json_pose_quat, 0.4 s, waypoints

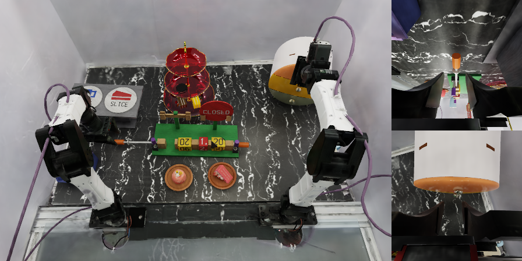R 448 -389 217, 73 -24 -63, -30 -95 1, 40. L 294 344 82, -1 -11 -99, 100 -4 -1, 45. Camera -189 3 940, 51 1 -86, -1 -100 -2
{"right": {"position": [0.448, -0.389, 0.217], "rotation": [0.072, 0.893, -0.137, 0.422], "gripper": 0.040}, "left": {"position": [0.294, 0.344, 0.082], "rotation": [0.034, 0.718, 0.694, -0.043], "gripper": 0.045}}

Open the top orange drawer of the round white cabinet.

{"right": {"position": [0.454, -0.400, 0.208], "rotation": [0.069, 0.908, -0.143, 0.387]}, "left": {"gripper": 0.044}}
